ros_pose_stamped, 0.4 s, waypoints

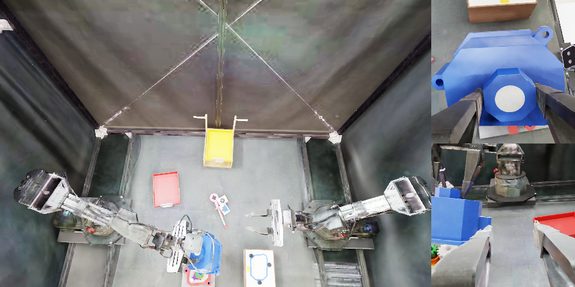R -32 -105 252, 0 100 1, 100 0 0, 32. L -128 65 224, -15 -64 -76, -99 9 13, 42. Camera -167 16 1135, 44 0 -90, 2 -100 1
right_pose: {position: {x: -0.0321, y: -0.1052, z: 0.2519}, orientation: {x: -0.499, y: -0.498, z: -0.502, w: 0.501}}
right_gripper: {position: 0.0319}
left_pose: {position: {x: -0.1277, y: 0.0648, z: 0.2243}, orientation: {x: 0.648, y: -0.676, z: 0.188, w: 0.295}}
left_gripper: {position: 0.0419}

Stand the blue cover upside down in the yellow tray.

right_pose: {position: {x: -0.0243, y: -0.0904, z: 0.2582}, orientation: {x: -0.488, y: -0.406, z: -0.523, w: 0.569}}
right_gripper: {position: 0.0317}
left_pose: {position: {x: -0.0665, y: 0.0608, z: 0.2519}, orientation: {x: 0.560, y: -0.588, z: 0.349, w: 0.468}}
left_gripper: {position: 0.0279}
